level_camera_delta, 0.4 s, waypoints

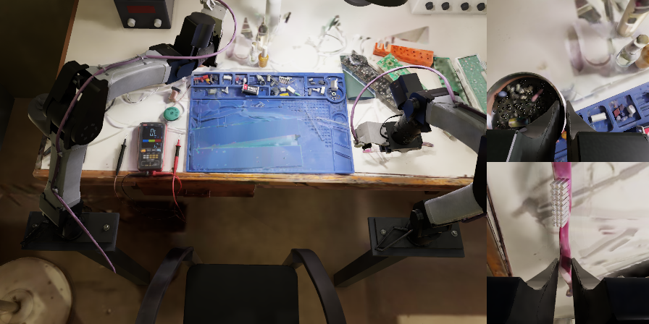R 426 978 468, -3 100 4, -8 -4 100, 13. L -78 905 732, 30 53 80, 92 7 -39, 7. Camera 1006, 1 92 40, 100 -1 0

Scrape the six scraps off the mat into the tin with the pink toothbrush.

R509514489494501496487 L530530538495508495493
